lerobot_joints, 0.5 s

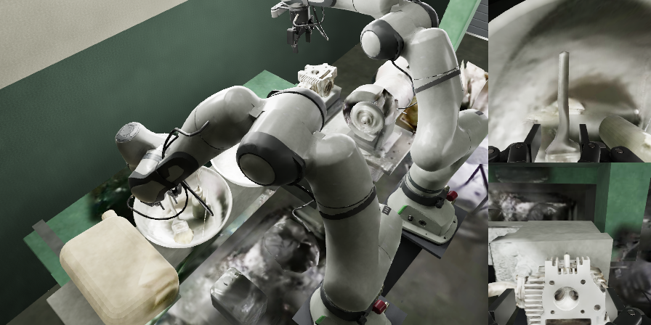R joints -13 39 -7 -64 -1 92 -21, 654 -455 261, -19 -5 -98, 4 -100 4, 88. L joints 9 27 3 -112 -11 133 43, 587 332 81, -5 -15 -99, -39 -91 16, 42. Camera -53 671 1070, 44 -48 -76, -74 -67 0
{"right_j1.pos": -12.9, "right_j2.pos": 38.6, "right_j3.pos": -6.9, "right_j4.pos": -64.1, "right_j5.pos": -1.5, "right_j6.pos": 92.3, "right_j7.pos": -20.8, "right_grip.pos": 100, "left_j1.pos": 9.0, "left_j2.pos": 27.1, "left_j3.pos": 2.8, "left_j4.pos": -111.7, "left_j5.pos": -11.5, "left_j6.pos": 133.5, "left_j7.pos": 42.7, "left_grip.pos": 47}

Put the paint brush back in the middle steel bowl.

{"right_j1.pos": -12.9, "right_j2.pos": 38.6, "right_j3.pos": -6.9, "right_j4.pos": -64.1, "right_j5.pos": -1.5, "right_j6.pos": 92.3, "right_j7.pos": -20.8, "right_grip.pos": 100, "left_j1.pos": 8.4, "left_j2.pos": 32.2, "left_j3.pos": 1.9, "left_j4.pos": -113.4, "left_j5.pos": -12.2, "left_j6.pos": 141.4, "left_j7.pos": 42.6, "left_grip.pos": 48}
